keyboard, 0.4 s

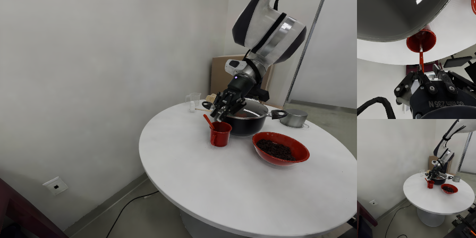R 130 222 418, -62 75 -24, 32 -3 -95, 40. Camera 370, -3 47 88, 100 7 0

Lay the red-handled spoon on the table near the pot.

> a8 f9 s3 x1
